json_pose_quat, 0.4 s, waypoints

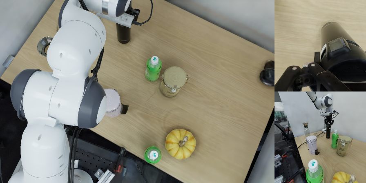R 693 60 187, -3 0 -100, 2 100 0, 67. Camera 181 -193 1230, 23 8 -97, 35 -94 0
{"arm": {"position": [0.693, 0.060, 0.187], "rotation": [0.014, -0.009, -1.000, -0.002], "gripper": 0.067}}

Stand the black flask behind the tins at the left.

{"arm": {"position": [0.694, 0.061, 0.177], "rotation": [0.002, -0.013, -1.000, 0.000], "gripper": 0.027}}
